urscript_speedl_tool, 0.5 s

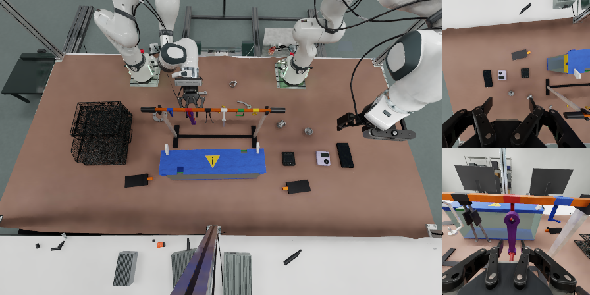R -146 821 441, 3 48 -88, -100 -1 -4, 46. L 493 621 277, 4 100 3, -99 4 10, 87. Camera 1050, 0 95 31, 100 0 0

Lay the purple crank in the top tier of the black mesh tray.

speedl(in_tool([-0.001, 0.000, 0.010, 0.00, 0.00, 0.00]), a=5) # right
rq_move(122) # right
speedl(in_tool([0.000, 0.000, 0.000, 0.00, 0.00, 0.00]), a=5) # left
rq_move(2) # left
